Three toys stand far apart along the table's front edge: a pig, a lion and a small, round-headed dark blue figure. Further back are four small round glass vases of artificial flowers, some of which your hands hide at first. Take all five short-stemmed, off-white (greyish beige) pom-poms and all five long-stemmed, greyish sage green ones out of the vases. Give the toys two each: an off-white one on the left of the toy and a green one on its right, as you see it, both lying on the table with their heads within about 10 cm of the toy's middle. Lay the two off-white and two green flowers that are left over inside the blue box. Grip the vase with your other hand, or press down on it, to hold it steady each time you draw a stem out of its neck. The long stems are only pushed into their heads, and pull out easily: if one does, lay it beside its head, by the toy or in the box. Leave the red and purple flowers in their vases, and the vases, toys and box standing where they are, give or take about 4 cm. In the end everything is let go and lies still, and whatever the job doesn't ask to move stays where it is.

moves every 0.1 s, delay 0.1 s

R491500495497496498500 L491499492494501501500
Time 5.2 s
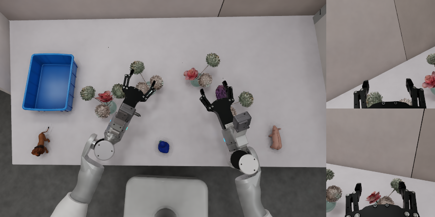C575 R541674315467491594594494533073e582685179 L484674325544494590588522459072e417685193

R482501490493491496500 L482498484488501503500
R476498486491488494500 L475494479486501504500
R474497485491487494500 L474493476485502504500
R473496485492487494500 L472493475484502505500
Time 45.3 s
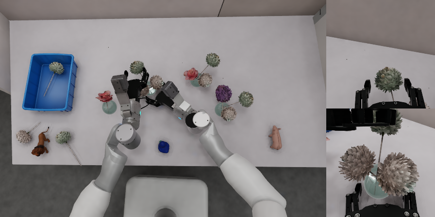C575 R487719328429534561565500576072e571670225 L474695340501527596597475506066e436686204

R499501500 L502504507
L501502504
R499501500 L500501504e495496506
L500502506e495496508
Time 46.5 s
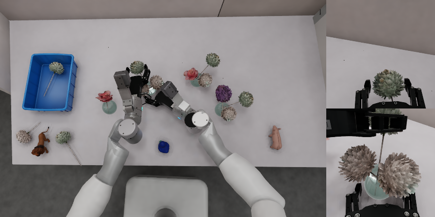C575 R486720328429534561565500576064e571670225 L475697344501526597597475506055e436684208

R500500500500500500484 L500501500500500500464
R500500501500500500488 L499501500500500500482
R500500501500500500488 L499501500500500500482
R500500500500500500488 L499501500500499500482
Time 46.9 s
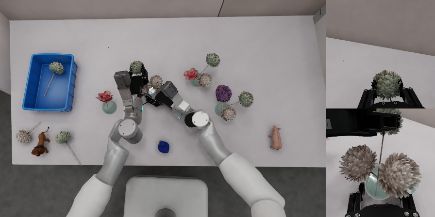C575 R486720328429534561565499576060e570670225 L475697344501526597597475505037e436684208

hold
hold
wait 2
L494492506
L489484513
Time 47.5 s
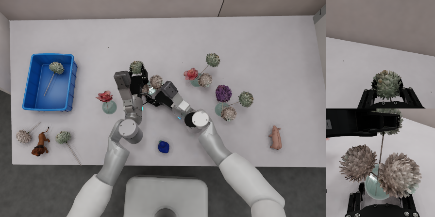C575 R486720328429534561565499576060e570670225 L475697344501526596597475506037e436684209

L484476517
L487474516
L490478513
L492481510
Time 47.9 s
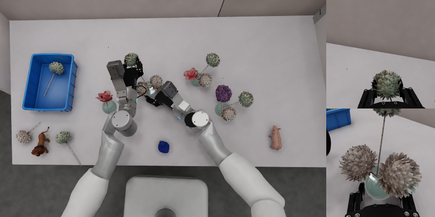C575 R486720328429534561565499576060e570670225 L470689350501527596597475506037e434681213

L494486507
L495487506
L497488504
L498488504
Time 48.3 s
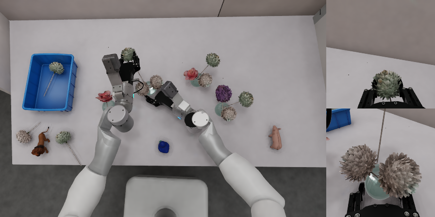C575 R486720328429534561565499576060e570670225 L468685352501527596597475506037e434680215

L499488503
L498487503
L498488503e494496505
L498489503
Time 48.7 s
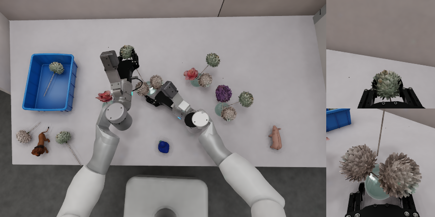C575 R486720328429534561565499576060e570670225 L467683353500527596597475507037e433679216

L500491502
L502494501
L501496500
L501496500
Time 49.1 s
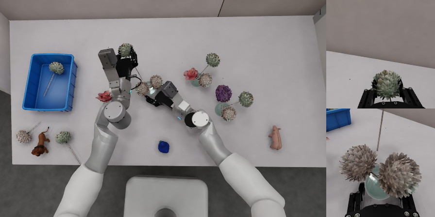C575 R486720328429534561565499576060e570670225 L467682354500526596597475506037e432679216

L501496500
L502496500
L501498500
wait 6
L489497500
L477495500499500500490
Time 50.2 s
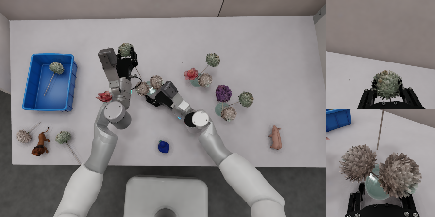C575 R486720328429534561565499576060e570670225 L465680354501526597597475505036e430678216

L465498498496499500490
L462500496494498499490
L461501496494498499490
L461501495494498499490
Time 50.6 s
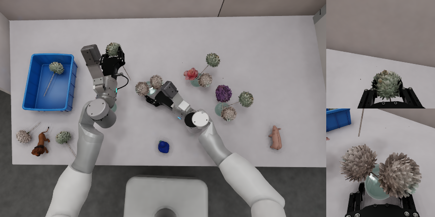C575 R486720328429534561565499576060e570670225 L453680353500533595596475508036e425677215

L461503494493497500490
L462503494493497500490
L462503494492497499490
L461502495492497499490
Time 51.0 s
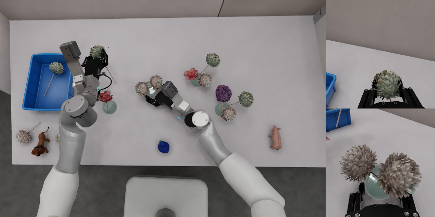C575 R486720328429534561565499576060e570670225 L438682351498543590596475514036e419676215

L461500495493497499490
L461502494492497499490
L461504494491497499490
L461503494492497500490
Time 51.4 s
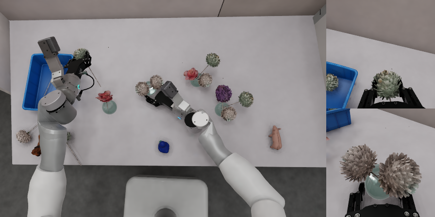C575 R486720328429534561565499576060e570670225 L421683348496555583595477520036e413672216

L460503494492497500490
L461504493491497499490
L461505493492496499490
L462505493492496499490
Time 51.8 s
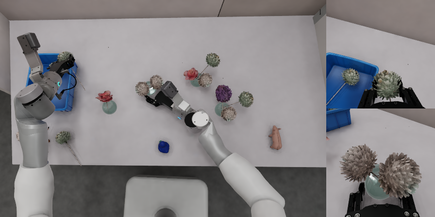C575 R486720328429534561565499576060e570670225 L407686346493565576594479527036e409667218

L462507493492497499490
L462507493492497499490
L463510492492497499490
L465511493493498499490e481480502
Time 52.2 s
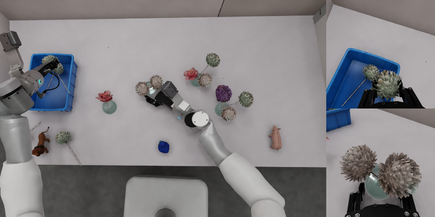C575 R486720328429534561565499576060e570670225 L392689343492573568593481532036e404662220

L466516492493498499490e481481500
L465520491493497501490
L475527492495498500490
L482531493496499500490
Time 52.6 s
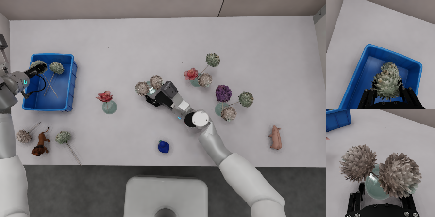C575 R486720328429534561565499576060e570670225 L381697341491578562592483535036e400657220

L490522494
L496521496
L499523498e496500495
L500527495e496501495
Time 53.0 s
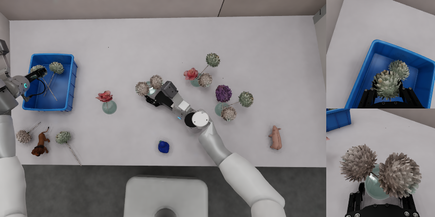C575 R486720328429534561565499576060e570670225 L380704341491578562592483536036e399657220

L498517496
L500514497
L501513498
L502514498
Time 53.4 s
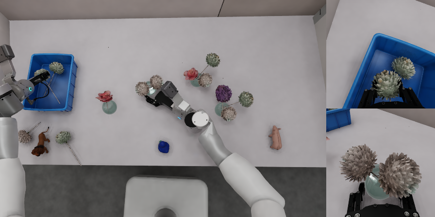C575 R486720328429534561565499576060e570670225 L380709340490579561592484536036e398657219

L502512498
L502511498
L502511498
L502511499
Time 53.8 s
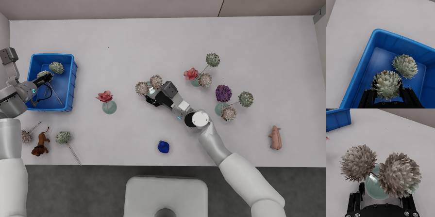C575 R486720328429534561565499576060e570670225 L380713340490579561592484536036e399658219

L501510499
L501507498
L500504498
L500503499
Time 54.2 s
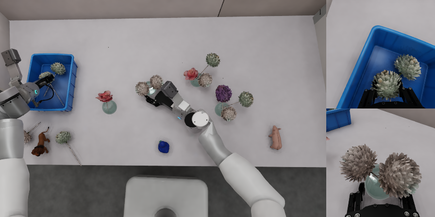C575 R486720328429534561565499576060e570670225 L381715340490579561592484536036e400659219

L500502499
L500502499
hold
hold
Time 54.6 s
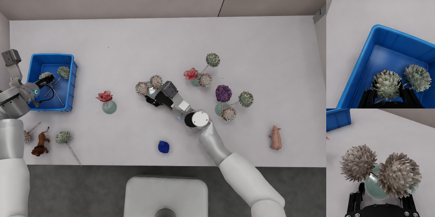C575 R486720328429534561565499576060e570670225 L381715340490579561592484536036e400659219

hold
hold
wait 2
L500500500500500500531
L500500500500500500531
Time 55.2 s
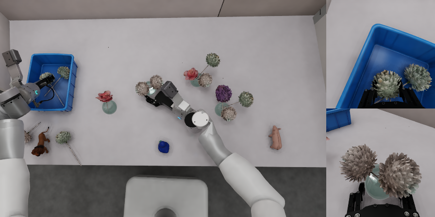C575 R486720328429534561565499576060e570670225 L381715339490579561592484536051e400659219

L500500500500500500524
L500500500500500500507
L502488497500504501500
L505477494499508501500
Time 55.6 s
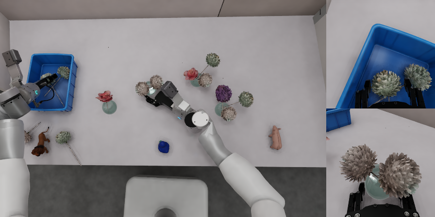C575 R486720328429534561565499576060e570670225 L381714339491579560593485534066e398658218

L514468493498513502500
L523466492498516503500
L529471493498517504500
L530479494498517504500
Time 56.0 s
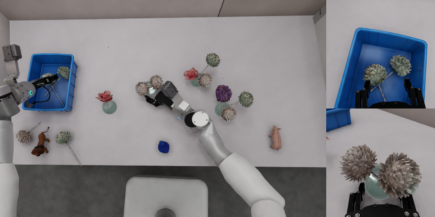C575 R486720328429534561565499576060e570670225 L389703335501581558598489515066e393654216

L534485495498517503500e488481499
L533487494497516504500e489479501
L532489494497517505500
L534489495497518504500
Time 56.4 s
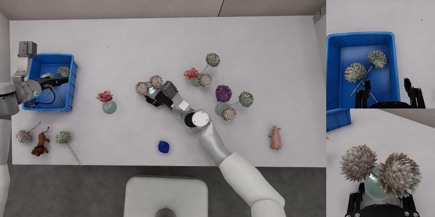C575 R486720328429534561565499576060e570670225 L406697332512584553599494487066e390647217

L534491495497518504500
L535492495497518504500
L535494495497518503500
L535494496497518503500
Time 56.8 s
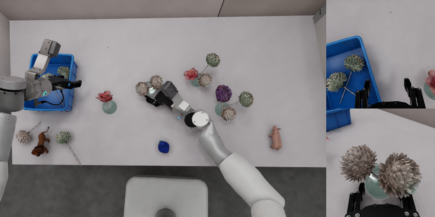C575 R486720328429534561565499576060e570670225 L418695329520587546593497465066e390641220

L535495496497517504500
L535495496498517504500e506478514
L536496496498517503500e507478515
L533497495497517504500
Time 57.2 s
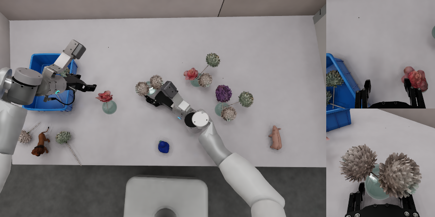C575 R486720328429534561565499576060e570670225 L433694326527589536582499442066e393634226

L534498496497516504500
L534498497497515504500
L535499497498515503500
L535499497498514503500
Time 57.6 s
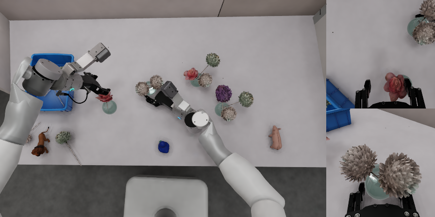C575 R486720328429534561565499576060e570670225 L448694324529592526566500425066e399629232

L534502496498513503500
L535502497498512502500
L534505498498510502500
L534506499499508502500
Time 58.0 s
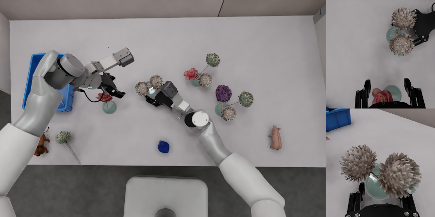C575 R486720328429534561565499576060e570670225 L464695322530594518551500414066e409627238

L533510499499504501500
L529512500
L520510499
L514510501
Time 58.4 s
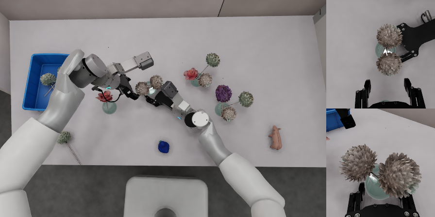C575 R486720328429534561565499576060e570670225 L475699322530594517549500413066e416629242

L511512503
L510513502
L508510502
L506507502
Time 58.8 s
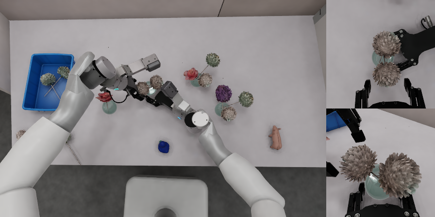C575 R486720328429534561565499576060e570670225 L478704323530594517549500413066e419631243

L505505501
L503505501
L503505501
L503506502
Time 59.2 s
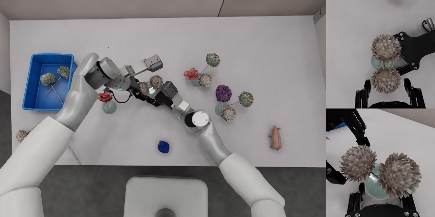C575 R486720328429534561565499576060e570670225 L480706324530594517549500413066e421632243

L503507502
L502505501
L501502500
hold
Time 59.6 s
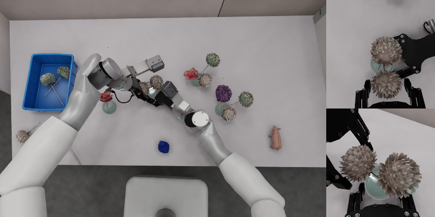C575 R486720328429534561565499576060e570670225 L481707324530594517549500413066e423633243

hold
hold
L499500500500500500460
L500500500500500500460
L500500500500500500465
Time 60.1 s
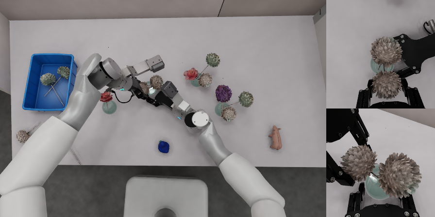C575 R486720328429534561565499576060e570670225 L481707324530594517549500413047e423633243

L500500500500500500472
L500500500500500500472
L500500500500500500472
L500500500
L500501500
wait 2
L494492495
L488483490
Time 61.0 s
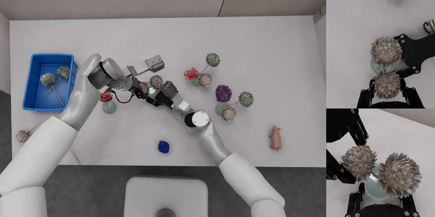C575 R486720328428534561565500576060e570670225 L480707323530594517549500413047e420632243

L483470485
L483462483
L488467489
L494476494
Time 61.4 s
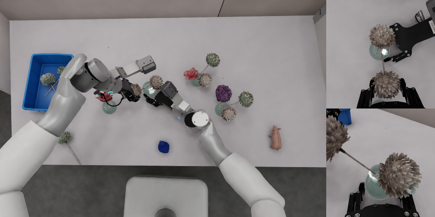C575 R486720328428534561565500576060e570670225 L473695318530594517549500413047e411628240

L499487497
L500494500
L501498500
hold
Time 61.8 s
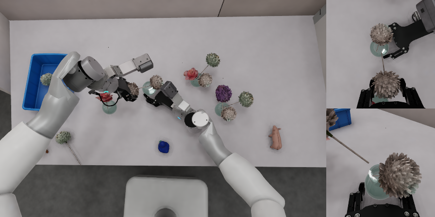C575 R486720328428534561565499576060e570670225 L472692317530594517549500413047e408626238

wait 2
L489495502501497499490
L478492505501494498490
L468493507502489497490
L466496507502486496490
L465498505502485495490
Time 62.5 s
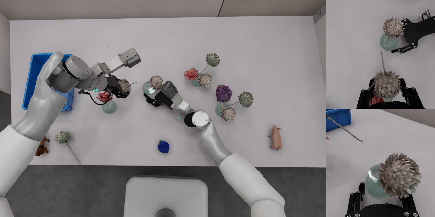C575 R486720328428534561565499576060e570670225 L461689320531592523561500421047e402628234

L465499504502485494490
L465500504502484494490
L464501504502483495490e481509480
L465502503503483494490e482508479
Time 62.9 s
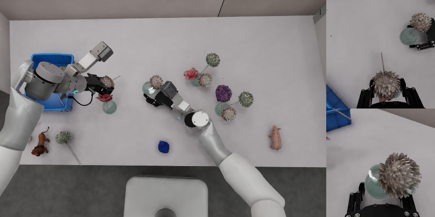C575 R486720328428534561565499576060e570670225 L445688323532588535580496440047e393633226

L462503504503483495490
L463504503502482494490
L464504503502481494490
L463505503503481494490
